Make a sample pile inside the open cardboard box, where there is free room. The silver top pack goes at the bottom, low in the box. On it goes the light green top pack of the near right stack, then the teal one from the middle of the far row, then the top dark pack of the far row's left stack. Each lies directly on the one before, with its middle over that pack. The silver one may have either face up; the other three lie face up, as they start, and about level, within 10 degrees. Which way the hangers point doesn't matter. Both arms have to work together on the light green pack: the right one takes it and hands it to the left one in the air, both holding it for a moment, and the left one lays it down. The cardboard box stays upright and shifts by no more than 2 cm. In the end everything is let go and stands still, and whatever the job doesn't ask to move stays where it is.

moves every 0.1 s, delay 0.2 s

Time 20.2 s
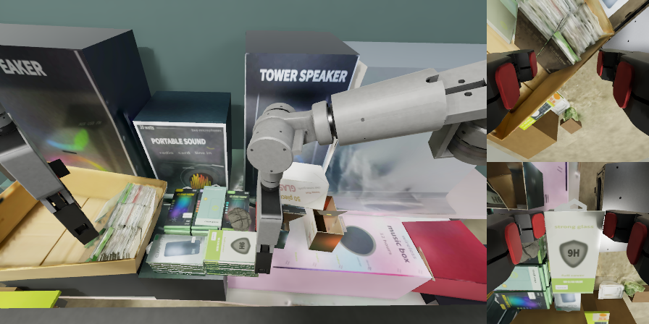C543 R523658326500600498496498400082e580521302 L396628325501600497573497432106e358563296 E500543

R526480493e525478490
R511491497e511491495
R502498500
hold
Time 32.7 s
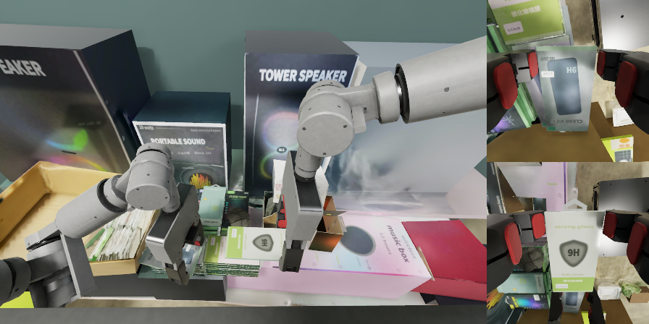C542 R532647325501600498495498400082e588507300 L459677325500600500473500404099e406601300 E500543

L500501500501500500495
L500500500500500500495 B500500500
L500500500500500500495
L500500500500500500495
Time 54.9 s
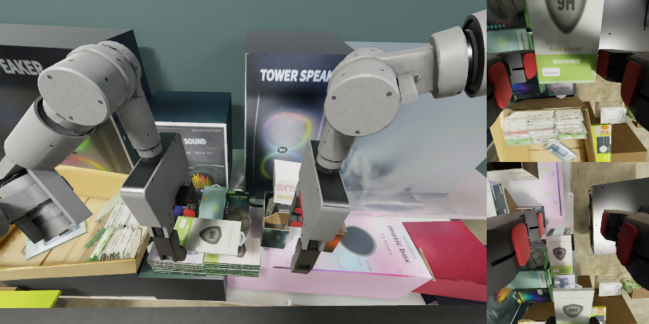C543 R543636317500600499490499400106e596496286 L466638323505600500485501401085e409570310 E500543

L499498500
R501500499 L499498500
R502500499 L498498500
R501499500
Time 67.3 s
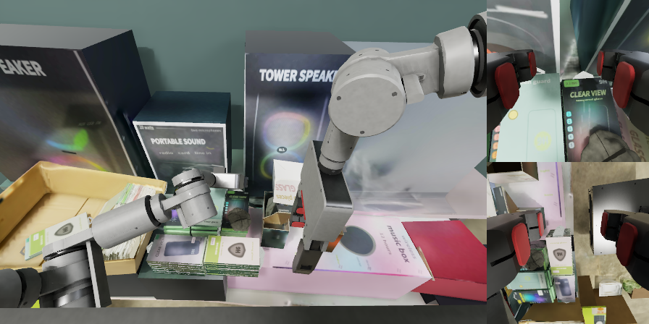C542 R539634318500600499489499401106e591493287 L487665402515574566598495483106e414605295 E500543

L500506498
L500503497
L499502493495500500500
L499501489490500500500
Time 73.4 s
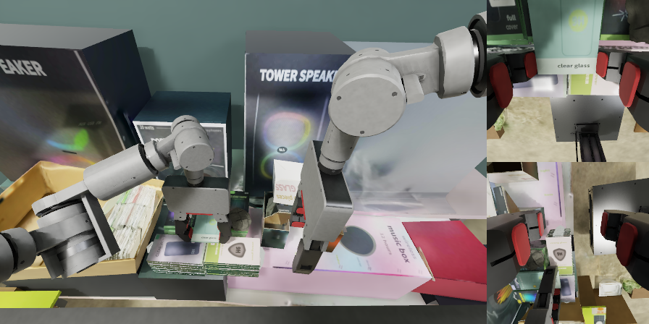C543 R544636317500600499490499400106e597495286 L474676341500600500600500493091e421585305 E500543

L500501500500500500495
L500501500500500500495
L500501500500500500495
L500501500500500500495
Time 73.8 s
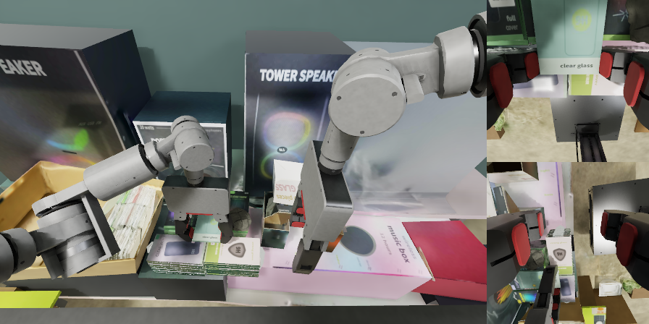C543 R544636317500600499490499400106e597495286 L474676342500600500600500493084e421586305 E500543

L500500500500500500508
hold
hold
L500496500
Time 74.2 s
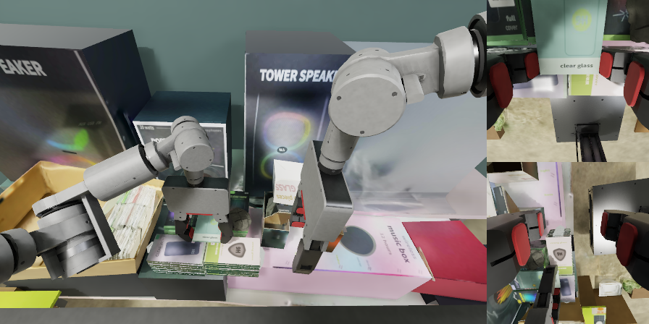C543 R544636317500600499490499400106e597495286 L474676342500600500600500493083e421586305 E500543

L500491500
L500487500
L500485500
L500485500
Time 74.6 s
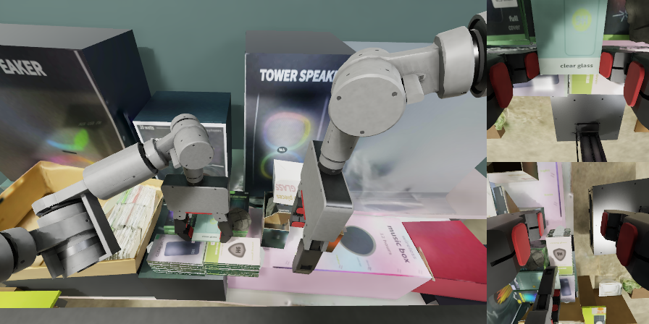C543 R544636317500600499490499400106e597495286 L473674342500600499600500493083e421585305 E500543

L500485500
L500489500
L500495500
hold
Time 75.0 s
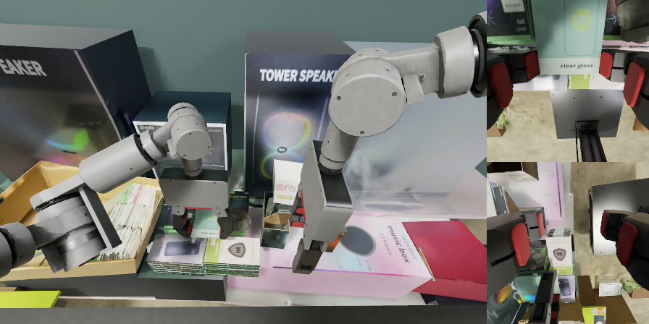C543 R544636317500600499490499400106e597495286 L473669342500600500600500493083e422582306 E500543

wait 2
L485481502499502500500e489491505
L451436504499507500500e466468514
L424401504500512500500e448450517
L434415501502512500500e456455511
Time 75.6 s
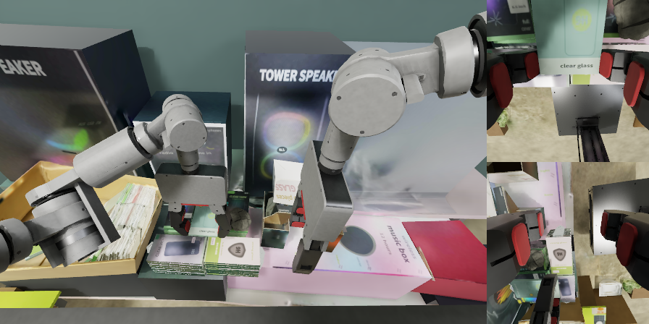C542 R539634318500600499489499401106e591493287 L464659344500600498599500489083e414576310 E500543

L470461499501506500500e480479503
L494492499
hold
hold
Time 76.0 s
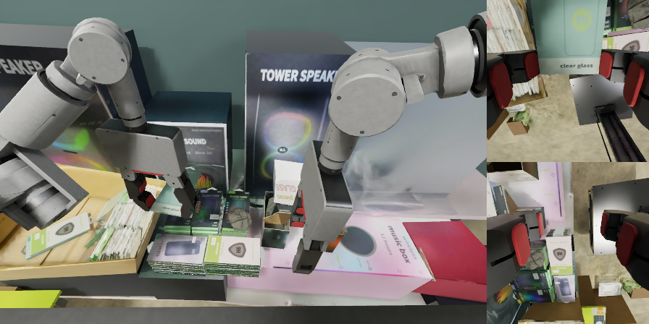C543 R544636317500600499490499400106e597495286 L448635342500600500598500478083e405564311 E500543

hold
L498500500e498501500
L494502502e495501500
L489504505500502500500e491502500
L482505508499504500500e487502500
L476506510498505499500e483502499
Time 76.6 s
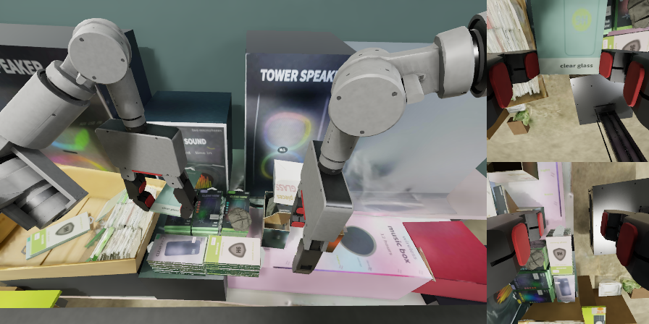C543 R544636317500600499490499400106e597495286 L447635342500600499597500477083e403565311 E500543

L471507511498505499500e479502499
L466508512499506500500e476502498
L461509513499507499500e473502497
L456510513498508499500e470503495
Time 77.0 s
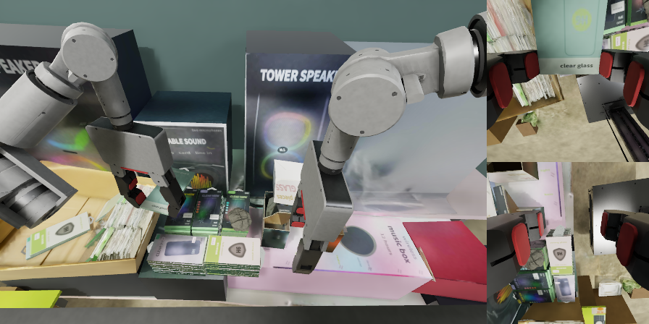C543 R544636317500600499490499400106e597495286 L437638346501600497595499469083e396565310 E500543

L451510512499508499500e468502494
L447509511499508499500e466502492
L444509510499508499500e466501490
L442508508500509499500e465500488
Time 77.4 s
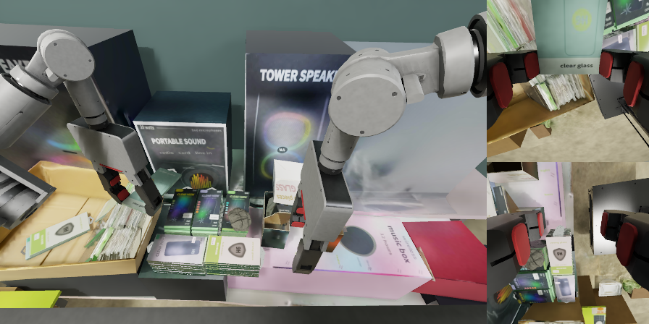C543 R544636317500600499490499400106e597495286 L418642351502600495591496458083e384566308 E500543

L439507506500509499500e464500486
L437506504500509499500e465499485
L436505501501509499500e466499483
L436504498502510499500e467498481
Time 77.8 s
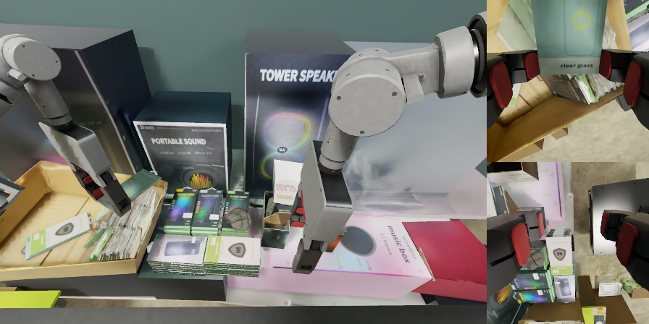C543 R544636317500600499490499400106e597495286 L393645353503600494584495446083e370566303 E500543

L437503496502509500500e469497481
L438501494501508500500e473495481
L441500492501509500500e475494482
L445499491502508501500e476494481
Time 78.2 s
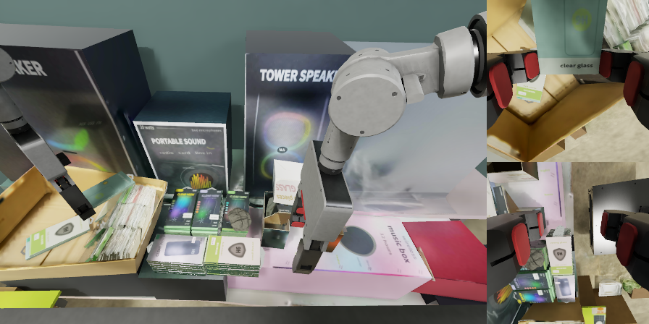C543 R544636317500600499490499400106e597495286 L367647351503600495575495434083e357565295 E500543

L449498490502507501500e478495481
L453497489502506501500e482495483
L459497489501506501500e485495485
L465497490501505501500e488495487
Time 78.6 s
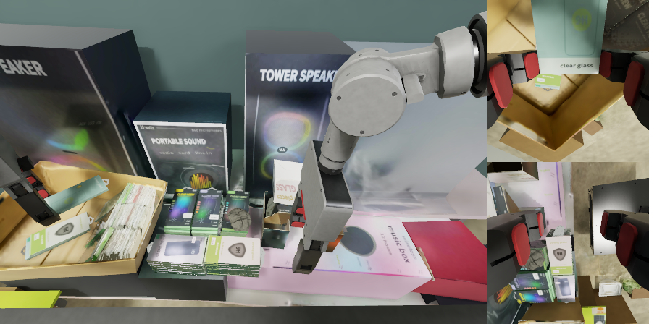C543 R544636317500600499490499400106e597495286 L345646347501600498567497426083e348563287 E500543

L472497492501504501500e490496489
L480498494501503501500e493497492
L489499496e496499495
L495500498e499499499
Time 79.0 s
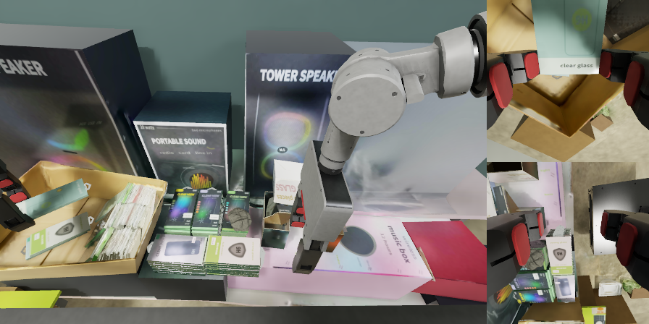C543 R544636317500600499490499400106e597495286 L332645343500600499561499421083e343561282 E500543

hold
hold
hold
hold
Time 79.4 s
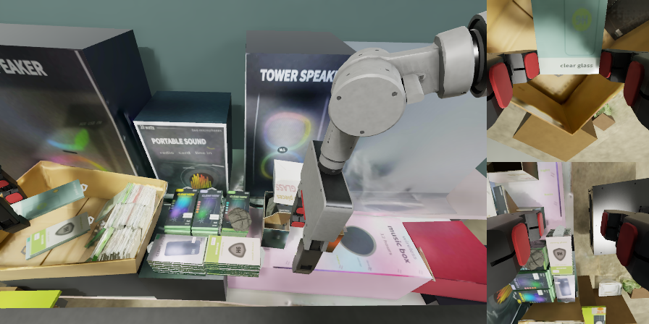C543 R544636317500600499490499400106e597495286 L330645342500600499561500420083e342562281 E500543

L498511502e500503500
L492538506500503499500e500512499
L483568507500505498500e499520497
L474583501500504499500e499524494
L469578494500503501500e499523494
L477553493499503502500e500515496
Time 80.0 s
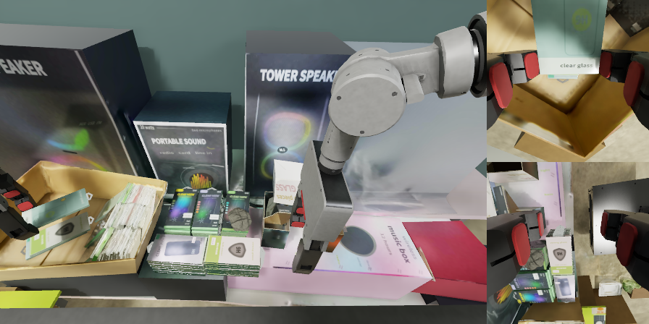C543 R544636317500600499490499400106e597495286 L325664345501600500557499418083e342566280 E500543

L490522496e501505499
L498504500
hold
hold
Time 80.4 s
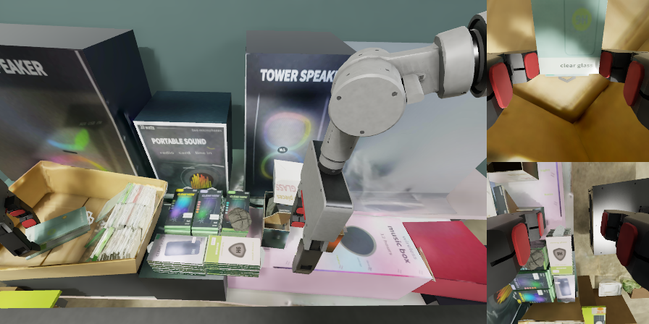C543 R544636317500600499490499400106e597495286 L317682341499600498554499416083e341572278 E500543

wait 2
L500506500500499500506
L500512499
L501512499
L500511500
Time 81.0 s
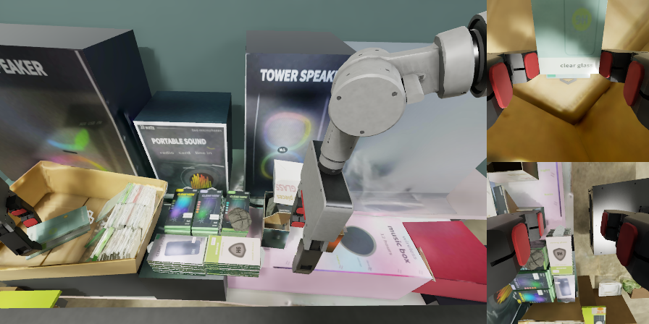C543 R544636317500600499490499400106e597495286 L317683342500600499555499416083e342572278 E500543

L500510500
L500508500
L500507500
L500503500501500500536
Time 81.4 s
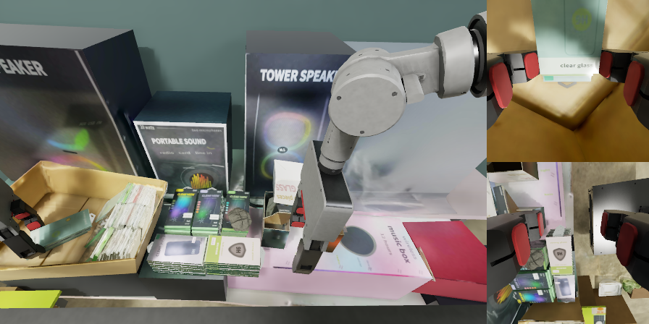C543 R544636317500600499490499400106e597495286 L317688342500600499555499416083e342574278 E500543

L500500500501500500536
L500499500500500500521
L500498500
L500498500
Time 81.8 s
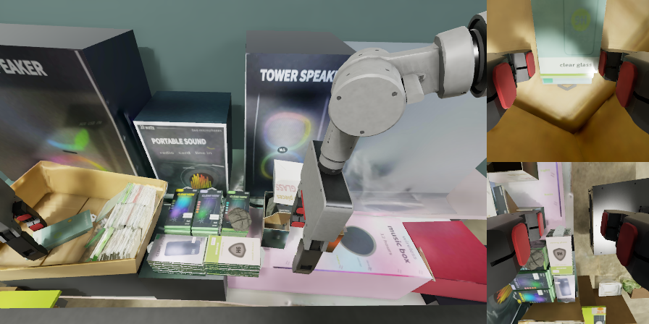C543 R544636317500600499490499400106e597495286 L318689342500600499555500416106e342575277 E500543

L500499500502500501500
L500496500506500504500e480507468
L499494498508500506500
L499494496510500507500
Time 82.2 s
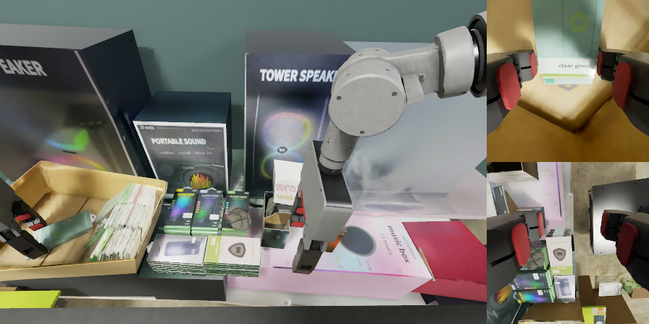C543 R544636317500600499490499400106e597495286 L318688343498600502554503416106e340576274 E500543

L499494496511500508500
L499493496506500505500
L498492496
L499488499497500498500
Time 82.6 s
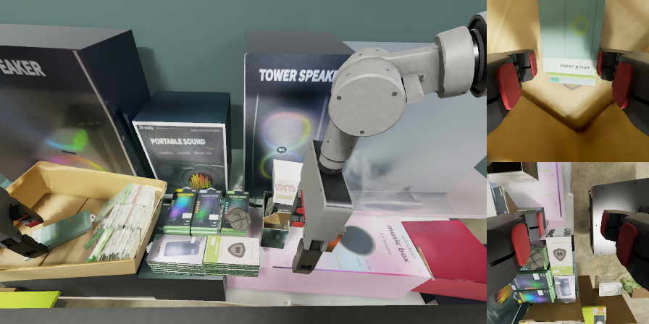C542 R539634318500600499489499401106e591493287 L313683346489598516553520417106e325573260 E500543

L500486500495500496500
L501487503496500497500
L502494502
L501498501
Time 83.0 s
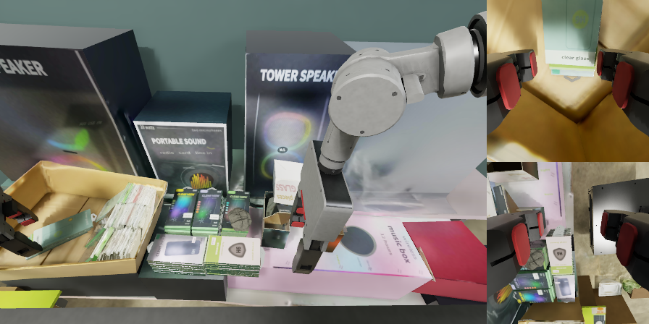C543 R544636317500600499490499400106e597495286 L317680342490599512554516417106e331573258 E500543

hold
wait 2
L506497503500499499500e502501503
L520489510501497497500e504502508
L539477519502494494500e507503514
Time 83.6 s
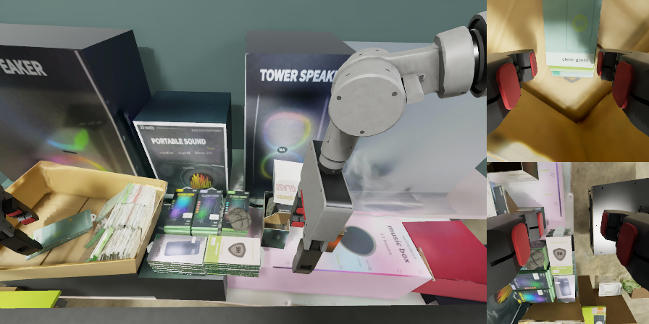C543 R544636317500600499490499400106e597495286 L317679342491599511554514417106e332573261 E500543

L554464526503492492500e511502521
L564452529504491492500e515500526
L568441529504490492500e518497531
L567432526505490493500e522492534
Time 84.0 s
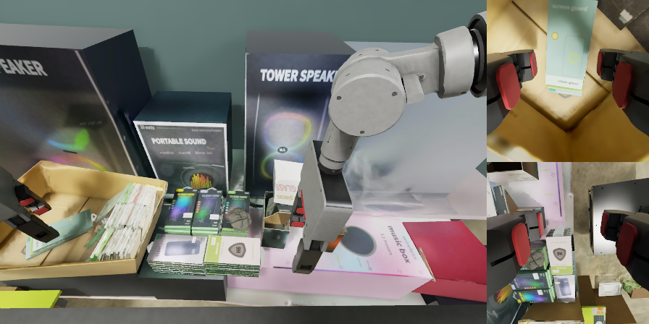C543 R544636317500600499490499400106e597495286 L335668350498599514563512423106e336574268 E500543

L562427521505491494500e523487534
L554428514505492496500e524482532
L543432508505492498500e523480529
L533441504504493499500e521480524
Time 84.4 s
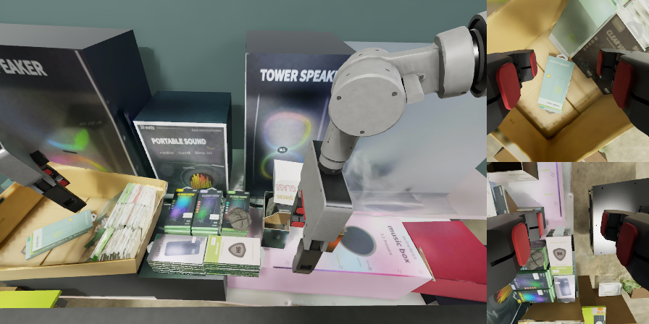C543 R544636317500600499490499400106e597495286 L361641361505598521575510434106e344570282 E500543

L522455501503495499500e517482517
L513473501503497500500e510489509
L505489500e503496503
L501497500
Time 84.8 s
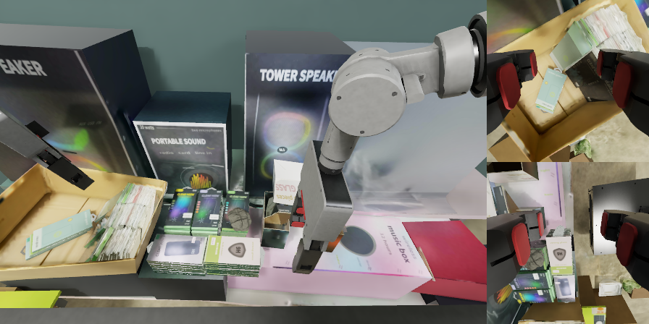C543 R544636317500600499490499400106e597495286 L374619363505596527580512442106e352563291 E500543

hold
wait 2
L502503503e502501502
L510510510500497500500e509507507
L522519519501493500500e519514513
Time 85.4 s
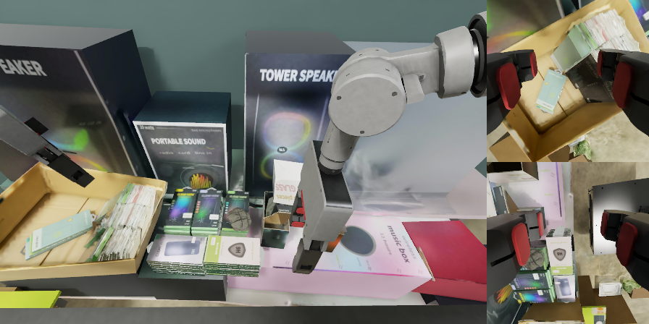C543 R544636317500600499490499400106e597495286 L374617363504596528581513443106e353563292 E500543

L535528526501491500500e529522518
L546533532503489499500e539528520
L558535534505488498500e546533519
L570534533506488497500e552535516
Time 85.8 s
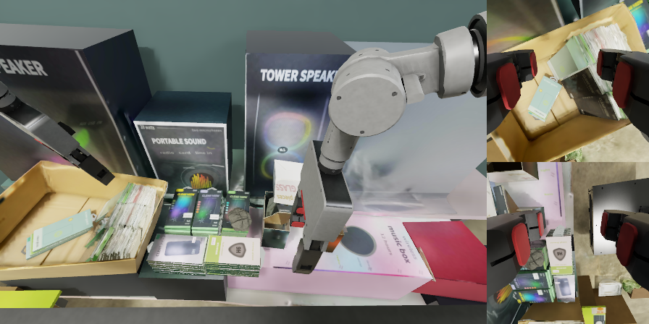C543 R544636317500600499490499400106e597495286 L385626372501595530587514452106e362570297 E500543

L580530531507488495500e557535511
L587523527509488492500e558535505
L590516521510488490500e557533499
L588507515509489488500e555528495
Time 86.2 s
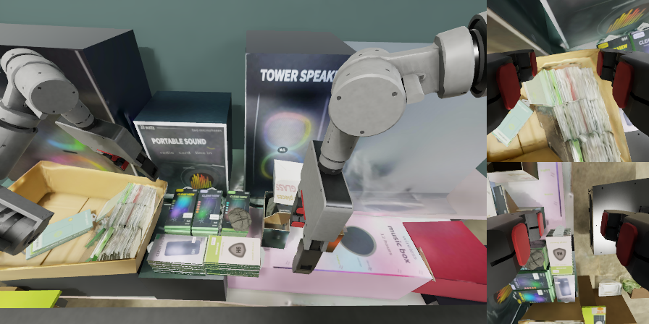C543 R544636317500600499490499400106e597495286 L414639386501592539595512470106e383583303 E500543

L581499510508491488500e549523493
L568494505507492489500e541517491
L551493502506494491500e530513492
L530495501504497494500e517508494
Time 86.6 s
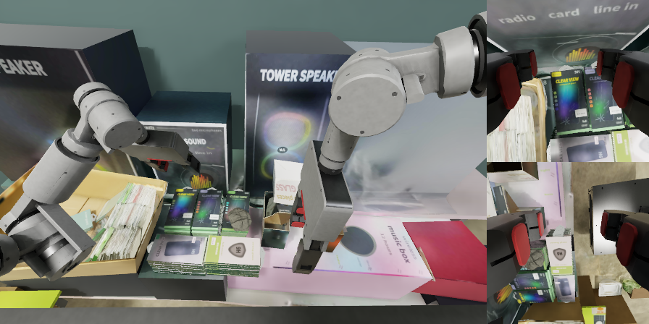C543 R544636317500600499490499400106e597495286 L449641393508586551599499486106e404594302 E500543

L512498500e507503498
hold
hold
hold
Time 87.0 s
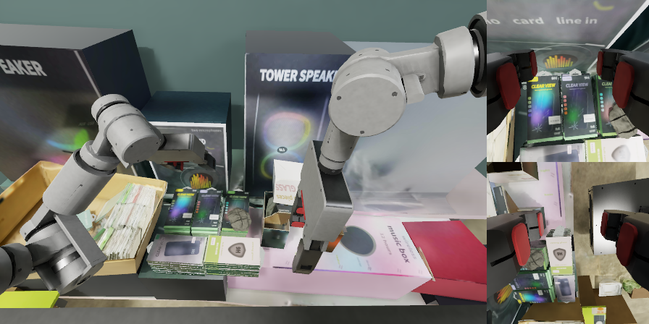C543 R544636317500600499490499400106e597495286 L460640393512582556599493489106e411598300 E500543

hold
L500522502e498512493
L500564502e492536477
L499575498e490541471
L499542496e495521484
L500509500
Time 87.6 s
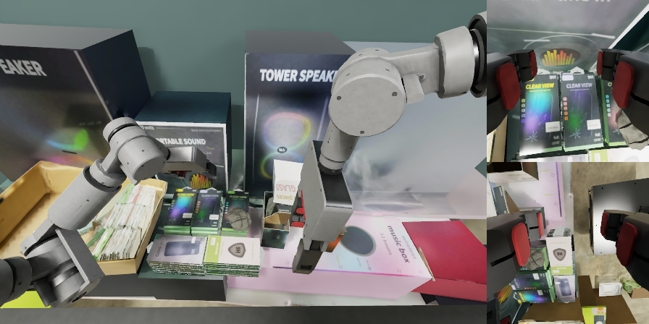C542 R539634318500600499489499401106e591493287 L456653396513582556599492489106e404603298 E500543

hold
hold
hold
L501504504503500500500
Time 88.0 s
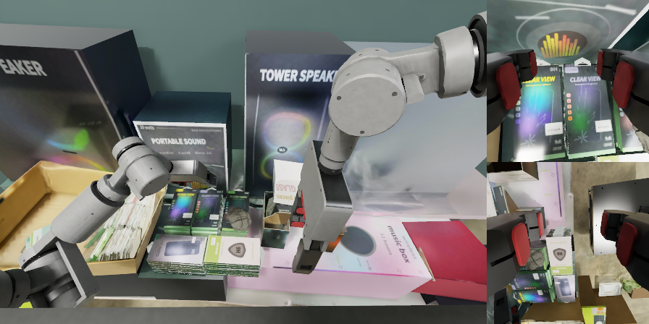C543 R544636317500600499490499400106e597495286 L459662393512582555599493490106e408611291 E500543

L502508508506500500500
L501512509507499500500
L500512509507499500500
L501511509507500500500e489511489
L501507506504500500500e492505494
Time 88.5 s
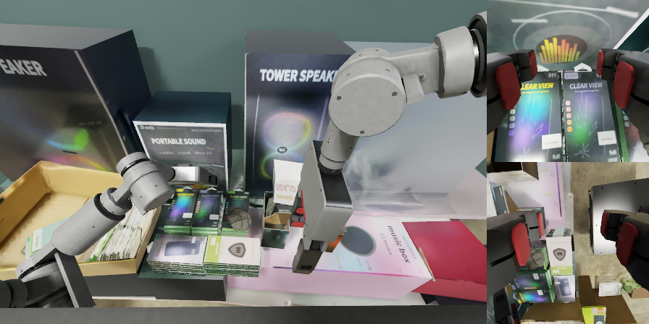C543 R544636317500600499490499400106e597495286 L460665397511577562599494490106e406615287 E500543

L500508504
L499511504
L500510503
L500509501
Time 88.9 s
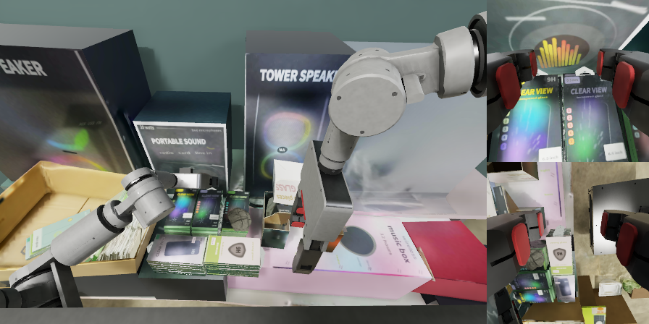C543 R544636317500600499490499400106e597495286 L461668399511574566599494489106e404618284 E500543

L500508501
L499506499
L500503496
L499502492495500501500
